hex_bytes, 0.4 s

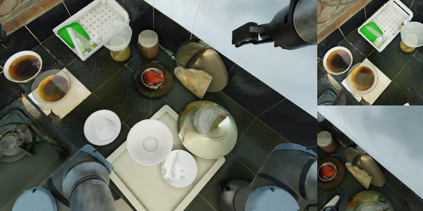R 228 343 297, 0 88 48, 100 0 1, 88. L -381 326 296, -4 87 49, 100 4 2, 88. Camera 759, 1 93 38, 100 -1 0

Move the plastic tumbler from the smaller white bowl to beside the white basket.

69D70F8D68D872579E74E69C9239317EC7237FD000
